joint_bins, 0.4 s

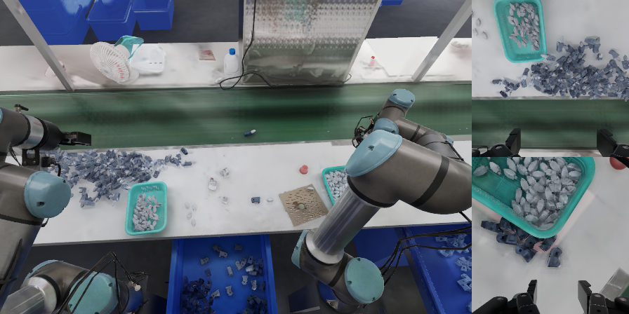R joints 54 -74 105 -121 -90 17, 523 -602 112, 0 0 -100, 80 61 0, 51. L joints 72 -125 111 -104 -82 -15, 381 440 428, 48 -1 -88, 2 100 -1, 87. Camera -93 -2 1047, 54 -4 -84, -5 -100 1

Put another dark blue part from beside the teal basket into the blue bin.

129 128 136 120 128 138 109 128 128 128 128 128 128 255
